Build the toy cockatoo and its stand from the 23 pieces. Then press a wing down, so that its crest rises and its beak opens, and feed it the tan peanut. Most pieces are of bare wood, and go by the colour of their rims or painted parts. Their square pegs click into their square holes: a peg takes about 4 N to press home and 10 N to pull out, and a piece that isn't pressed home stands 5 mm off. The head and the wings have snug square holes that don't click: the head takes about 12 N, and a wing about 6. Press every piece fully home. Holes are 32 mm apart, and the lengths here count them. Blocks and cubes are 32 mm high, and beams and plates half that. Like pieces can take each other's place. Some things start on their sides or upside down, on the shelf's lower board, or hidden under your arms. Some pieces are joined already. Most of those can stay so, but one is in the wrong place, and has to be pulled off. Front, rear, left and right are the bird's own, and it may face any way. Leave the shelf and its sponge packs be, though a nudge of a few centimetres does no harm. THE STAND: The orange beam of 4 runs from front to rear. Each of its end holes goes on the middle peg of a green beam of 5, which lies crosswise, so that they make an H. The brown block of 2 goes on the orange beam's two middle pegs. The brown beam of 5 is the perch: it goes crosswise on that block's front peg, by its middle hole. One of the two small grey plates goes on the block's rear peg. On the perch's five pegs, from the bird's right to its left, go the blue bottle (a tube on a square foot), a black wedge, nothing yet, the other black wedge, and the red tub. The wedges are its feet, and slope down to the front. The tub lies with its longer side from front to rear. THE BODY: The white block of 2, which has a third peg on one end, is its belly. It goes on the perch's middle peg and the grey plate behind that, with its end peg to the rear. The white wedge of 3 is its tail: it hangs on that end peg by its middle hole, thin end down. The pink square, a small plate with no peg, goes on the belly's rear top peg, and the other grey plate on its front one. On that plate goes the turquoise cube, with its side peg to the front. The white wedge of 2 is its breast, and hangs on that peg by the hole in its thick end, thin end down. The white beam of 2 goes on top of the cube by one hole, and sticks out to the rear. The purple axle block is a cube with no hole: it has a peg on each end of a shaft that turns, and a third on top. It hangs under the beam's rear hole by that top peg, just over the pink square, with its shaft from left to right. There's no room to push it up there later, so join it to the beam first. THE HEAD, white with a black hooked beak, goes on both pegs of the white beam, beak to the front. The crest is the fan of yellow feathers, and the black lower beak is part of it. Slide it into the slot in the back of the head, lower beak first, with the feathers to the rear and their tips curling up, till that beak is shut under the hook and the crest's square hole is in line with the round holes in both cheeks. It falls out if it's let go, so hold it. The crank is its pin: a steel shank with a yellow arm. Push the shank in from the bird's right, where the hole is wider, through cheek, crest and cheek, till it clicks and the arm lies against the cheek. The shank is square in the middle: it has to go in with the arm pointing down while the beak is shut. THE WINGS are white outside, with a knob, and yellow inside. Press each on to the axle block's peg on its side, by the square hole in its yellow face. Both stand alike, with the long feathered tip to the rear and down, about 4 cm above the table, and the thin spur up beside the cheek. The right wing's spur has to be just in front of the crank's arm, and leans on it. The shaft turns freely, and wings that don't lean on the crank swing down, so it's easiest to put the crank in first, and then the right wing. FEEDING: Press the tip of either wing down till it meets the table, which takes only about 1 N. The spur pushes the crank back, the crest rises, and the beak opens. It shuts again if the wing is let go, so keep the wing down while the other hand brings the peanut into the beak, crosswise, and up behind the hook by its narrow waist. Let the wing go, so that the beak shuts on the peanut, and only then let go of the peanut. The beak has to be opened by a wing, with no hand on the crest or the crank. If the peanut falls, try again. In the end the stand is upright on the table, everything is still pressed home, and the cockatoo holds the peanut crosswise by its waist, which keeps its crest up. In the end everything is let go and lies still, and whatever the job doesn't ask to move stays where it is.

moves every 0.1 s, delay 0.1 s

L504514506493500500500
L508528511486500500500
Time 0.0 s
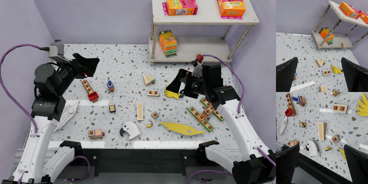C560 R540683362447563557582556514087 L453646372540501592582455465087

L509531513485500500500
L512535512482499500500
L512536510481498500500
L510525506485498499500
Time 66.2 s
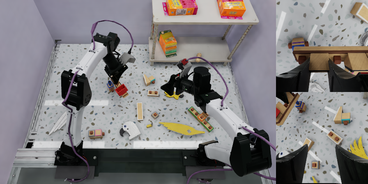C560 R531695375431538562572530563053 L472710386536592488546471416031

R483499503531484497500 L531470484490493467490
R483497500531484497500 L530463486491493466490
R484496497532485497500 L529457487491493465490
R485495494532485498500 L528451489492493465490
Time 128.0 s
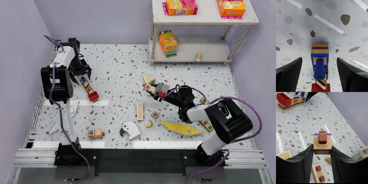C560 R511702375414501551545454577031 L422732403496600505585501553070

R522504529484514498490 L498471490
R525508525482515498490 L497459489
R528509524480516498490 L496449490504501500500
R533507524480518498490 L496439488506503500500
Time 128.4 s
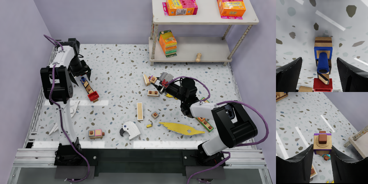C560 R518700384423509563556463574031 L422729400496600501585503553070

R535502523481518498490 L497435485506504500500
R529503517483515498490 L497442484505504500500
R527505512483513499490 L500444483504506499500
R527506509484513499490 L503447482503509498500
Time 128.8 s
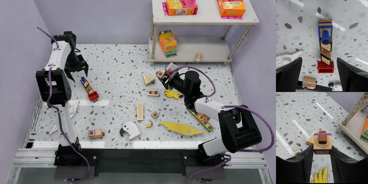C560 R528699391434519573567472569031 L422714397496600505587501550070

R529504508484514499490 L506445480502511498500
R535499508484516499490 L513444480504516496500
R540495507483518499490 L521443480505522495500
R545494503482520500490 L529451483506526494500
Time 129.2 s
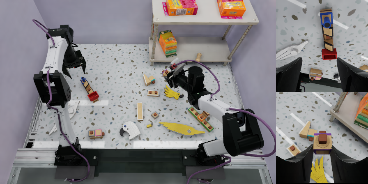C560 R537700394445530578576480562031 L422702394497600506591501541070

R547495498481521500490 L533459488507528494500
R547497491480522500490 L534470490507529494500
R547497486479522500490 L533476492507529493500
R546497481479522500490 L533480491507528493500
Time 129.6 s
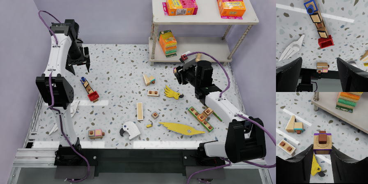C560 R550696395461541583587488547031 L431694391502600509599497516070

R546496477479522500490 L534481491507528493500
R533500480483516500490 L525482493506521494500
R531500477484516500490 L526485493506521493500
R531499473484516500490 L526489494506521493500
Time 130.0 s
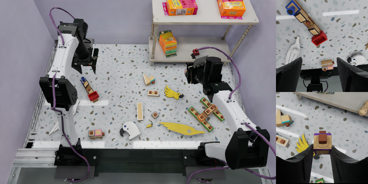C560 R563693391478552582595493530031 L440692390508599510599493492070

R527498477486514500490 L523489496507518493500
R530492474487515500490 L527491495507519493500
R530491470486516500490 L529492496508520493500
R526494471487514500490 L526493499507518493500
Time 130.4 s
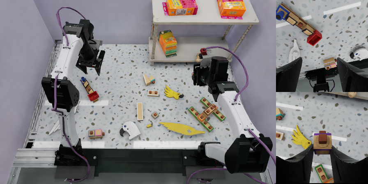C560 R571691385489561578598496518031 L446691388512599509596490475070

R526493468487515500490 L531496499508521492500
R524494466487514500490 L534497500509523491500
R523495466487514500490 L538500499509526491500
R521494467488514500490 L542500499510528490500
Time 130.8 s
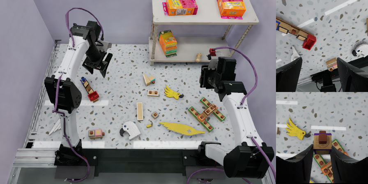C560 R579689377499568573600497504031 L453693387517598508589488456070

R517496470489512500490 L544500499511528490500
R513497473490510500490 L544501498511528489500
R511498478492508500490 L544501498511528489500
R509498482493506500490 L545501498511528488500
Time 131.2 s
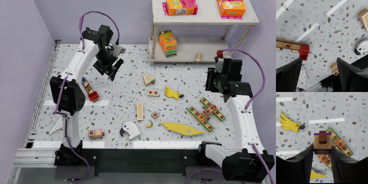C560 R584687370507573568600496494031 L465696385523597506574487434070

R507497487494505500490 L546502498512528488500
R505497490495504500490 L547504497511529488500
R503497494496503500490 L549504497511529487500
R503498495497502500490 L550504497512529487500
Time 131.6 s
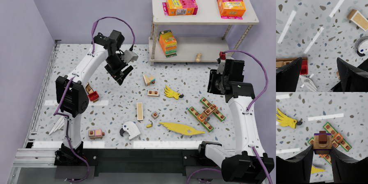C560 R585687367509575565599496490031 L476701383529595504553487416070

R502498496 L551509497511528487500
R502498497 L551512496510527487500
R502497498 L540507499508521488500
R502497498 L540510500507520489500
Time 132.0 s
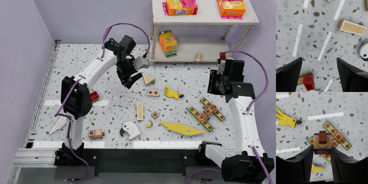C560 R585687366510576564599496489031 L489704381537593503529492405070

R502498498 L541516500506519489500
R502498498 L539519499504518491500
R502498498 L544527498503518491500
R502497498 L545530499502517492500
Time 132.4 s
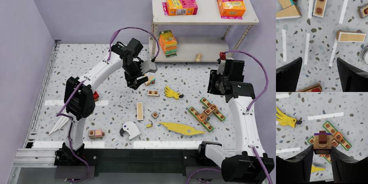C560 R585687366510576564599496489031 L498707380542591502512497401070

R502498498 L547531502503517491500
R502498498 L549531504503515491500
R502499499 L548526508504512490500
R502499499 L541516510504509490500
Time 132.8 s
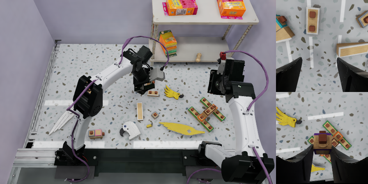C560 R585687366510576564599496489031 L508718379542590496498497400070

R502499499 L536511511503506490500
R502498499 L531508510503504491500
R501498499 L529508509502504492500
L523506505501503493500
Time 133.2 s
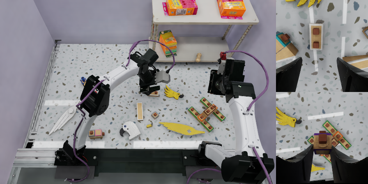C560 R586686366510576564599496489031 L515723382545589497493500400070

L521506504500503493500
L519505503500502493500
L519504504500502493500
L519504504500502493500
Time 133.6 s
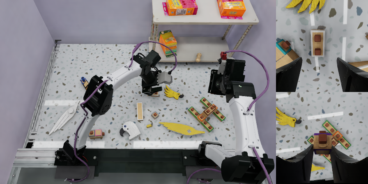C560 R586686366510576564599496489031 L518726383545589496492500400070

L519505503500502493500
R500502500 L518505502500502493500
L517504502500501493500
L516503502500501493500
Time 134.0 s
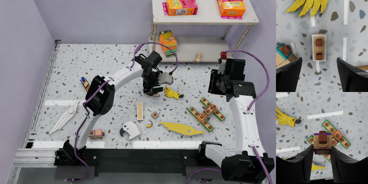C560 R586686366511577563599496488031 L520728383545589496491500400070

L515502501500501494500
L514501501499501494500
L513501500499501494500
L512500501499501494500
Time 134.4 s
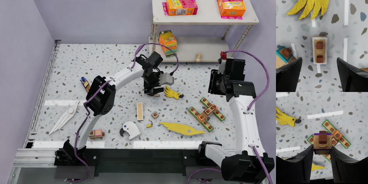C560 R586686366511577563599496488031 L521729383546589497491501400070

L511499500499501494500
L511499500499501494500
L511499500499501494500
L511499500499501494500
L511499500499501494500
L510499500499500495500
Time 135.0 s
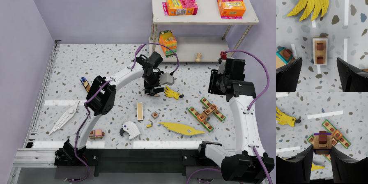C560 R586686366511577563599496488031 L522729384547588497491501400070

L507500500499500496500
L504501499
L502502499
L501502499
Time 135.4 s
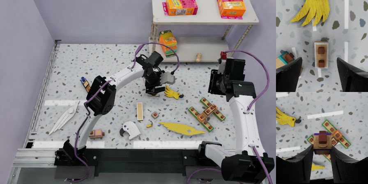C560 R586686366511577563599496488031 L524728384550587497490502401070

L500503498
L500503498
L500503498
L499503498
L499503498
L499503498
L499503498
L499503498
L499503498
L499503498
L499503498
L499503498
L501510497499500501490
L502515496499500502490
